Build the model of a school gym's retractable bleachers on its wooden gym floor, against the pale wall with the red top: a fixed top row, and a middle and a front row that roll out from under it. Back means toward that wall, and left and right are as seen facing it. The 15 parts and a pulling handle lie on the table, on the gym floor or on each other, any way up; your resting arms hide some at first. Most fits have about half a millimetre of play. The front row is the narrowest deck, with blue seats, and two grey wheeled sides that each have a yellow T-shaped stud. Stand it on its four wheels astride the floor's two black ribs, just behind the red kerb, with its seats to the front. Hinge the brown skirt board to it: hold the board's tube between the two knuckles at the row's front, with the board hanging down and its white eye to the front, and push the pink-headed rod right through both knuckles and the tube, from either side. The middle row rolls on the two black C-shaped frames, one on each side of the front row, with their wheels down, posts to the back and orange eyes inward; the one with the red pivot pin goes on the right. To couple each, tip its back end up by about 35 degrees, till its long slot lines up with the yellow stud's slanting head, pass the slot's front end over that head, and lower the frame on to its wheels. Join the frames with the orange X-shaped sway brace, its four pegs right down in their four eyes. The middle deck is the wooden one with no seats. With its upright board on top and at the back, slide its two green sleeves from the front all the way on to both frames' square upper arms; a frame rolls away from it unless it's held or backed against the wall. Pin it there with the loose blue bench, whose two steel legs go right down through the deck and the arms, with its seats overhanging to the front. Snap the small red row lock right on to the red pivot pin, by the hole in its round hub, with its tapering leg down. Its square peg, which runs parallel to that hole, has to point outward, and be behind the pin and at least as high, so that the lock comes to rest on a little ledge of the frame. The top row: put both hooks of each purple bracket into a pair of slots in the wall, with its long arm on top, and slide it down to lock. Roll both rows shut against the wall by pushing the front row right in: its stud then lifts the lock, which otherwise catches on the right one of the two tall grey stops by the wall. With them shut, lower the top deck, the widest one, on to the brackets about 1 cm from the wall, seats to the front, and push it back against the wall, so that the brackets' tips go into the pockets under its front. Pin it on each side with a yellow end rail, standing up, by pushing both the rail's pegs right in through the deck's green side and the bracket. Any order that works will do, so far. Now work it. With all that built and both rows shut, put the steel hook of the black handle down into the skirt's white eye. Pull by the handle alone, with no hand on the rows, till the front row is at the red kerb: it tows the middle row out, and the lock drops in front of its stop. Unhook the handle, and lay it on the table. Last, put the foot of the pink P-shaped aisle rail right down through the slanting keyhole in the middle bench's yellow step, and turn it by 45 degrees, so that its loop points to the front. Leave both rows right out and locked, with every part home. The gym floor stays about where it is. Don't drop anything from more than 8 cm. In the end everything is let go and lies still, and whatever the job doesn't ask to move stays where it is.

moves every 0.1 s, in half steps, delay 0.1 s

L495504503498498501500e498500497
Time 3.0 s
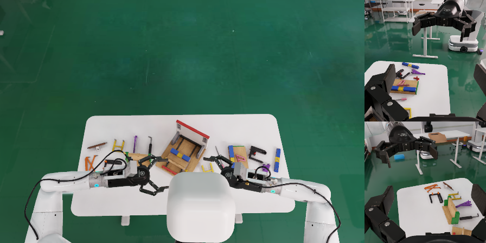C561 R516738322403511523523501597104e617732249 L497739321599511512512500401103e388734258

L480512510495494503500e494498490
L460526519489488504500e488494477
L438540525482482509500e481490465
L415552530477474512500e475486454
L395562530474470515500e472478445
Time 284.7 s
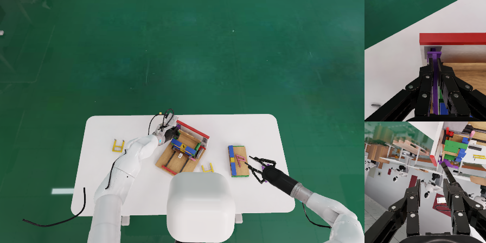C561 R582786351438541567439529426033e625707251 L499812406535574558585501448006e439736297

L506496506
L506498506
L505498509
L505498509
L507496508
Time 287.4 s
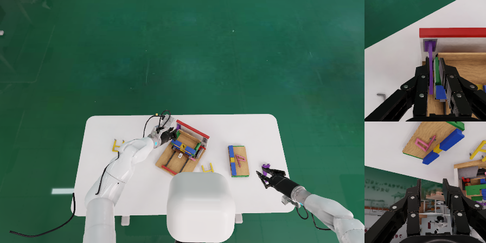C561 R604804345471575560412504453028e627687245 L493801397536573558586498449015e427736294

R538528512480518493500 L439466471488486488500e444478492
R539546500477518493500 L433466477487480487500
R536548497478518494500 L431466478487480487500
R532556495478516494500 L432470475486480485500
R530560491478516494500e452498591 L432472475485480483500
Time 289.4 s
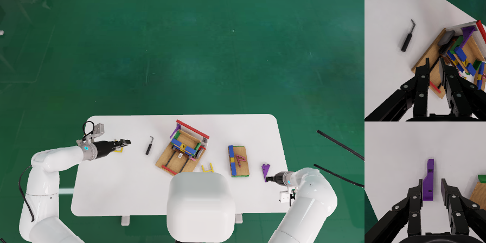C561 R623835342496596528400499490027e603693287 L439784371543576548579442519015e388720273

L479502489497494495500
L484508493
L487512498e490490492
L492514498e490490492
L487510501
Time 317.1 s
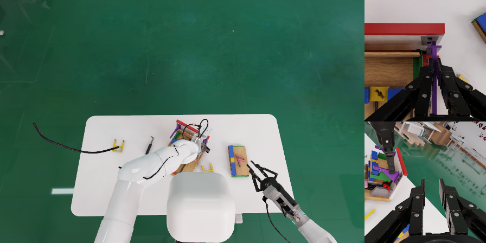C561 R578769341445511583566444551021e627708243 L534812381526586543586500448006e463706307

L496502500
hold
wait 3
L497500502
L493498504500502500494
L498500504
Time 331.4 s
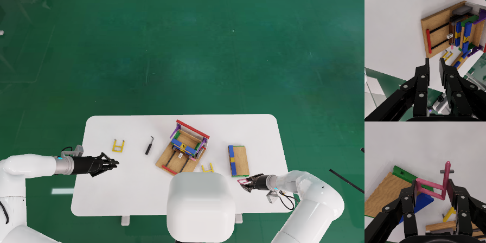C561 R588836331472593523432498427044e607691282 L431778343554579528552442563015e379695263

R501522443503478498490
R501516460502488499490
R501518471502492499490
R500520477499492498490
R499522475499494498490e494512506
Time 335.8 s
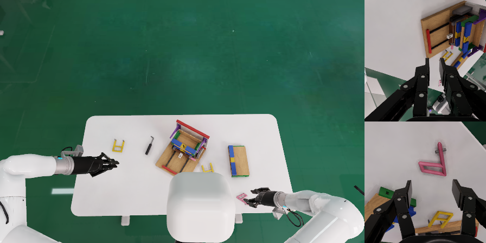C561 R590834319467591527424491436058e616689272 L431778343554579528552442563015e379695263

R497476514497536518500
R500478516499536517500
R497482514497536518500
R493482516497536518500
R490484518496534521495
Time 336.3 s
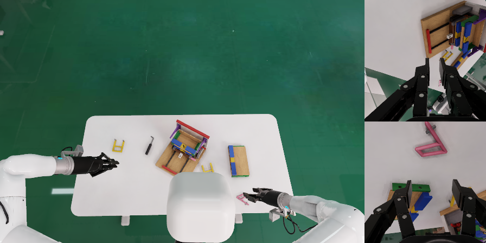C561 R589829323463586536410476464058e619689267 L431778343554579528552442563015e379695263

R495484519496536521495
R496488516495534519495
R493488516493534520500
R491490517493534520500
R490490518493532520500
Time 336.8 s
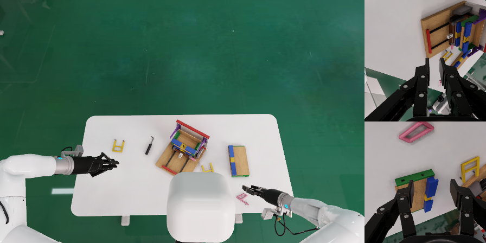C561 R588825329460580545409458494052e621691264 L431778343554579528552442563015e379695263

R491492517493534520500
R492492519494532522500
R493494516493532523494
R495496515492532521494
R491496517490532522494
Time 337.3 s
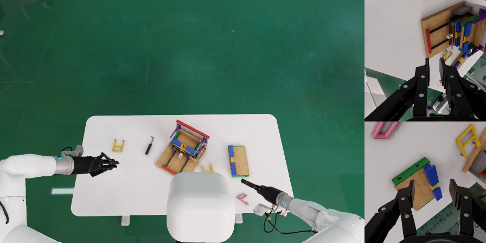C561 R586822335459575553424440526047e622693262 L431778343554579528552442563015e379695263

R491498517490532522500
R488498519493530523500
R485498518491530524500
R489502513491530524500
R487500517491530524500e501514495
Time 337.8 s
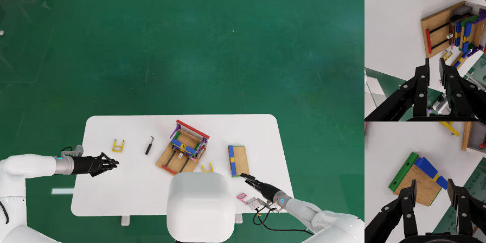C561 R583821341460570559449429549045e622696262 L431778343554579528552442563015e379695263

R487502513489530525494
R491504512488530523494
R492506514488530523495
R489504516491528524500
R488506514491528524500
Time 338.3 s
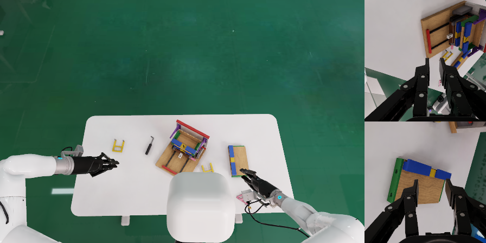C561 R582821346462567564478426564039e622699262 L431778343554579528552442563015e379695263

R487508513489528525500
R488508514488528526500
R486508515489528525500
R485508518492528526500
R487512513489528528500
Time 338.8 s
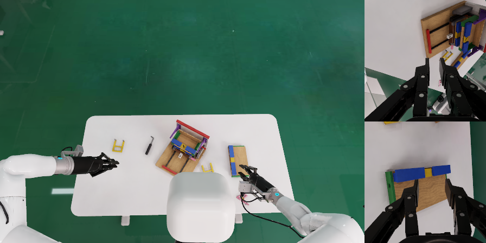C561 R580821352465563569514431571038e621703264 L431778343554579528552442563015e379695263

R488514512488526526500
R490508518491526524500
R490510518491528524500
R488514514489528525500
R488516514488528526500
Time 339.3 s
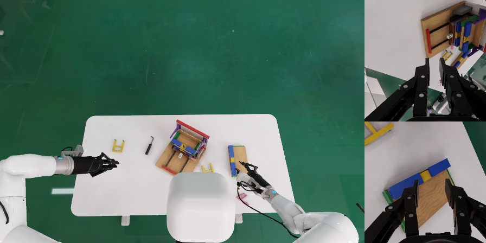C561 R579823357469562572547444568038e619707265 L431778343554579528552442563015e379695263

R488514514489528528500
R487514513490526527500e494522501
R488516512489526525500
R493520509489528525500
R487518510489528525500
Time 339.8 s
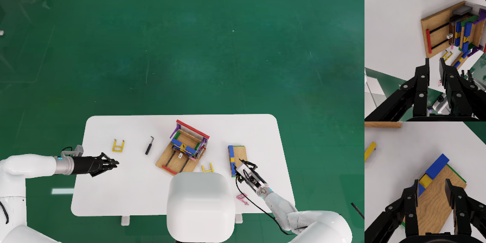C561 R578826361474561575575464556038e618711267 L431778343554579528552442563015e379695263

R485518509490528527500
R484516512490528527500
R486518508489526525500
R485514509490526527500
R485516506491524524500
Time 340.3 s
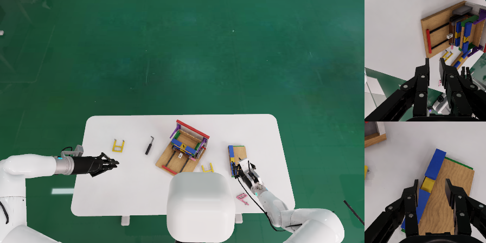C561 R577829365480562576593487535038e615715269 L431778343554579528552442563015e379695263

R486516504492520521500
R486510504495512515500
R490510503494514513500
R493514504491518517500
R486506504496510512500
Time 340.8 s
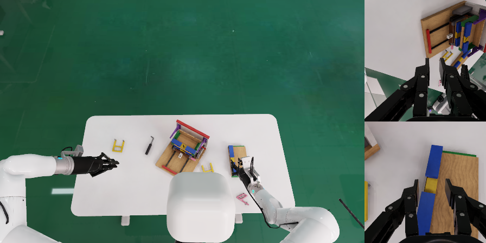C561 R576832367483563575598504519038e613717271 L431778343554579528552442563015e379695263

R490504503498508508500
R495508503496510509500
R491506501497506507500
R493502500
R493500500
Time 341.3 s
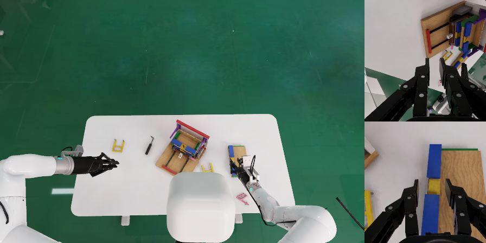C561 R576833367484564575599509513038e612718272 L431778343554579528552442563015e379695263

R493500500
R493500500
R495500499
hold
hold
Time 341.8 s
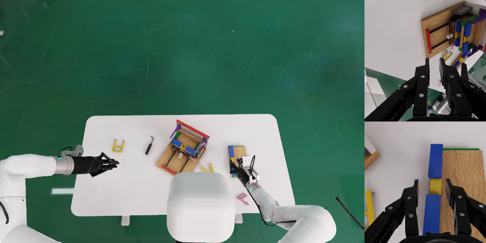C561 R575833367484564575599509513038e610718274 L431778343554579528552442563015e379695263

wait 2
R501514518498508492500
R503528536494518482500
R481524542496514489500
R466518541500506496500
R487518529
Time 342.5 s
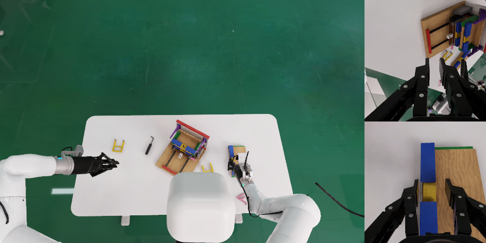C561 R577839374498567574600500503038e602719282 L431778343554579528552442563015e379695263

R489518516
R493516509
R496512509
R499508505
R498504504
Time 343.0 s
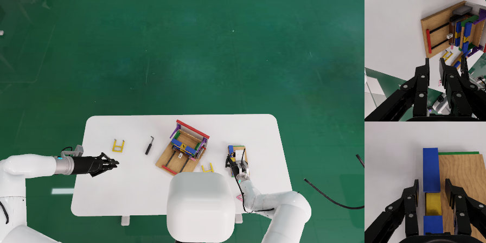C561 R576841377498567574600499503038e597722285 L431778343554579528552442563015e379695263

R498504501498500501462
R498502501500500500462
R501500502500502500475
R501500502500502500477
R500500500500500500477
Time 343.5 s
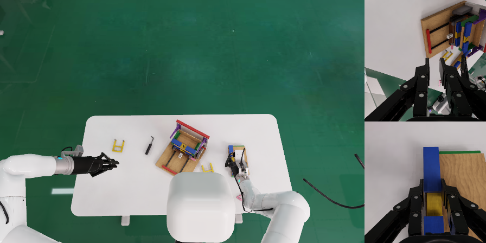C561 R575842377498568574600500502024e597722285 L431778343554579528552442563015e379695263

R500500500500500500477
R502488499
R504476500501498502490
R508458505
R514448503501500502490
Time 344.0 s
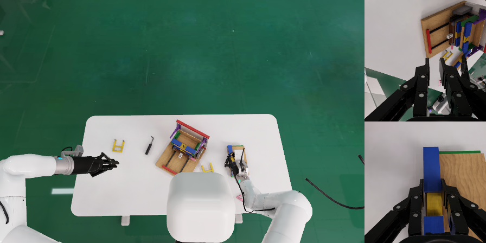C561 R574837376496568573600501505024e598719285 L431778343554579528552442563015e379695263

R509462507
R511480510
R505496501
hold
R504498500
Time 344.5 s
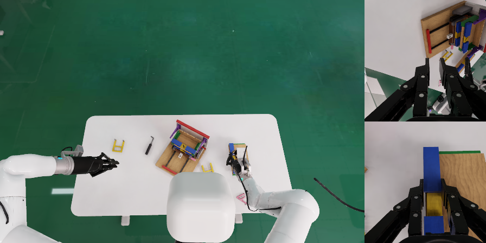C561 R575834377496567574600501504024e601715285 L431778343554579528552442563015e379695263

R505498501
hold
hold
hold
R498484497499494505490
R496468493497488511490
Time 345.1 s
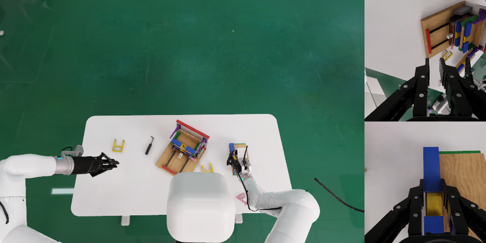C561 R574833376493568573600503507024e604713282 L431778343554579528552442563015e379695263

R505442492498484515490
R510430489494482517490
R519426489491486512490
R517428490489490509490
R492424498488492507490
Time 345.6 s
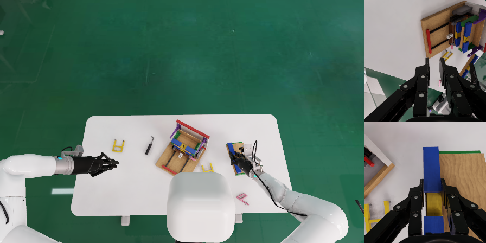C561 R572819372473571565596517521024e614702273 L431778343554579528552442563015e379695263

R484422505486496504490
R466418513488494500490
R450408525492490498490
R444416524496486498490
R444424524502484496490
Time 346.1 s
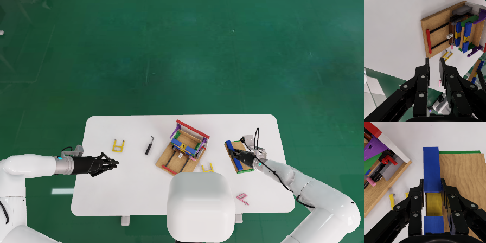C561 R565803371470579554595520524024e612685276 L431778343554579528552442563015e379695263

R443436518505482497490
R437444512508478498490
R435448513509478499490
R439454511509478499490
R437460512511478498490
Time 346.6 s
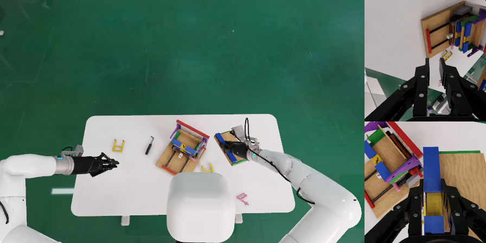C561 R551789374462576553589516542024e609678278 L431778343554579528552442563015e379695263

R437464512512478497490
R432470508512478497490
R430472507512478497490
R429474510514476496490
R427474511514476496490
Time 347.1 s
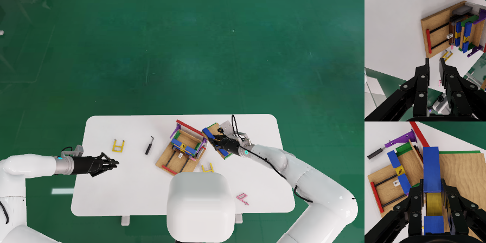C561 R535780378453570553580507560024e607679281 L431778343554579528552442563015e379695263

R428482508511478496490
R427486506510478497490
R422490507506474499490
R423496504502470499490
R423512499497470499490
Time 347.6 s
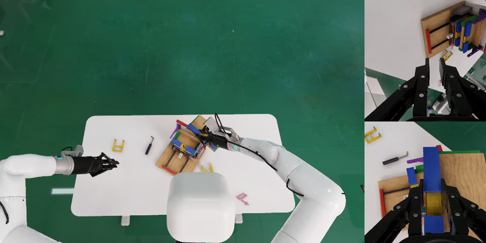C561 R519775381444567548564498577024e601684287 L431778343554579528552442563015e379695263

R419524497496470500490
R421540493496478500490
R424552490497486502490
R437562491497492502490
R451566496
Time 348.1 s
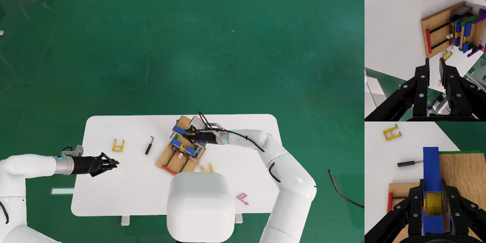C561 R503785382437568538551499586024e589696295 L431778343554579528552442563015e379695263

R469544495
R478538494
R485538502
R485540498
R485534495
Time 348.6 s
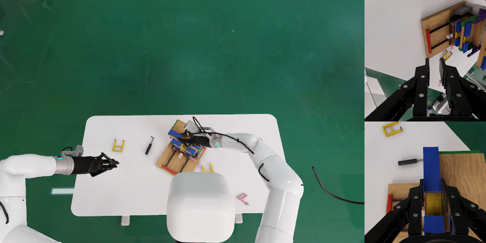C561 R499795382437568537550499586024e585703297 L431778343554579528552442563015e379695263

R490528499
R493524500
R491520496
R490514494
R491512496
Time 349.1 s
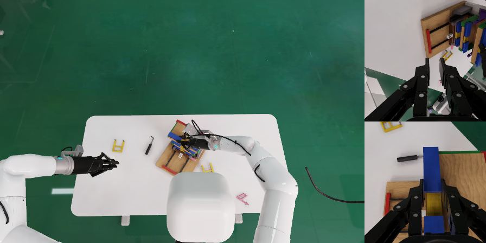C561 R499800382437568537550500586024e583707297 L431778343554579528552442563015e379695263

R492512498
R492514498
R493514500
R493508500
R491502496
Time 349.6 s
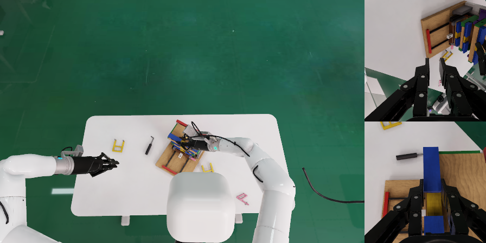C561 R499803382437568537551499586024e583709297 L431778343554579528552442563015e379695263

R491500496
R492498498
R493498500
R493498500
R495500499
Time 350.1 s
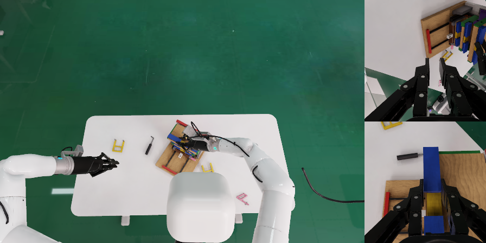C561 R498803382437568537551500586024e582710297 L431778343554579528552442563015e379695263

hold
hold
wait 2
R501502502
R503504501
R502510499
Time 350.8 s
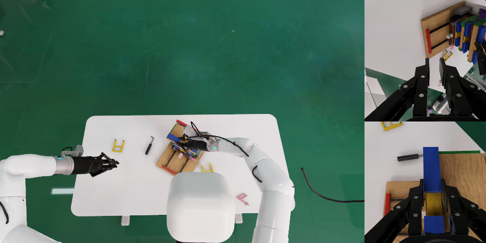C561 R498803382437568537551500586024e582710297 L431778343554579528552442563015e379695263

R502514499
R499512498
R499514498
R500516500
R501514497
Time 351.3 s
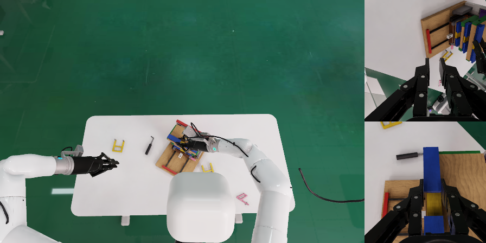C561 R498806382437568537551500586024e581712297 L431778343554579528552442563015e379695263

R500514496
R499514498
R503510505
R503504505
R500500500
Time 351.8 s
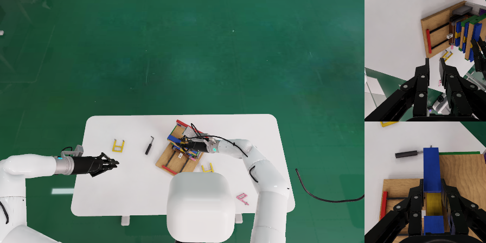C561 R498808383436568537551500586024e579714297 L431778343554579528552442563015e379695263

hold
hold
hold
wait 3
R502504499502500503490
R504506495501498506490
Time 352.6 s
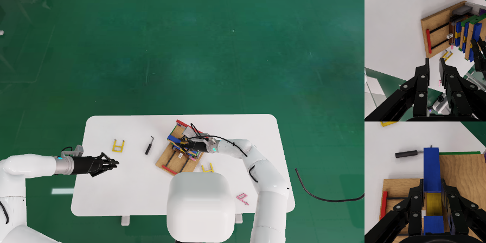C561 R498808382435567537550500587024e579715297 L431778343554579528552442563015e379695263

R504506500
R502506503
R499504505
R501504506
R504504507
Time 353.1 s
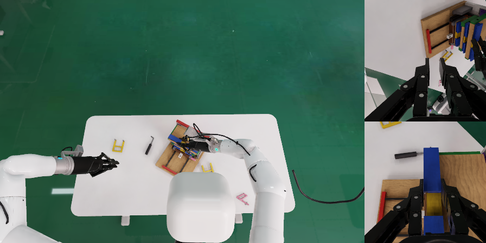C561 R499808384434566537550501587024e577717297 L431778343554579528552442563015e379695263

R504504507
R500504504
R500504504
R500500500
hold
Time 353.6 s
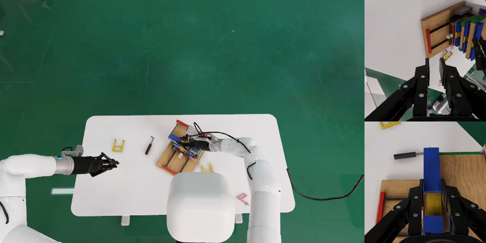C561 R499808384434566537550501587024e574718298 L431778343554579528552442563015e379695263

hold
hold
hold
R502504499e496504500
R502508496e501506497
R504504502
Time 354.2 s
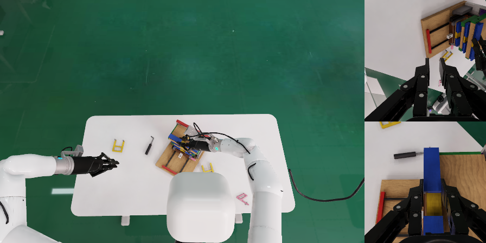C561 R499808384434566537550501587024e575718298 L431778343554579528552442563015e379695263

R504502507
R501502506
R500504504
R500500500
hold
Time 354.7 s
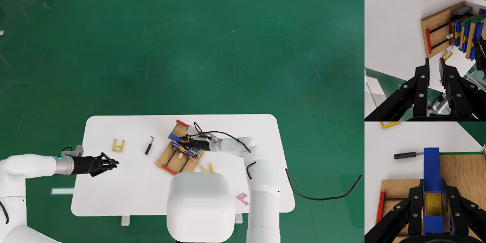C561 R499808384434566537550501587024e574718298 L431778343554579528552442563015e379695263

hold
hold
hold
R503500501500500500514e486504504
R503500501498500501514e486504504
R503500501500500500512e486502504
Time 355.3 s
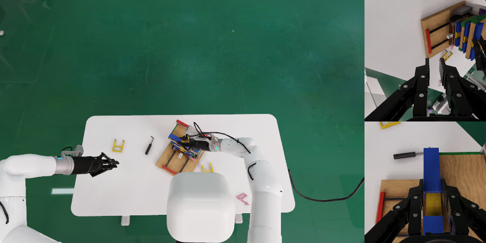C561 R500807385434566537550501587035e576717298 L431778343554579528552442563015e379695263

R495502496
R514490492e523492496
R532478490e543482490
R545462485
R559454481
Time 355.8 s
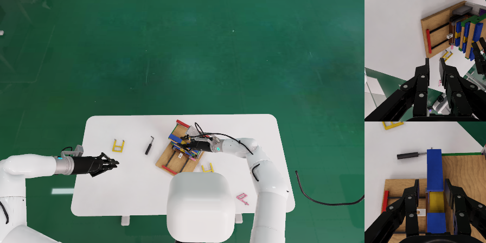C561 R502804381433565536549502587037e583714296 L431778343554579528552442563015e379695263

R567454479
R566456474
R565468464502496492500
R563478458503488486500
R558486453506482478496
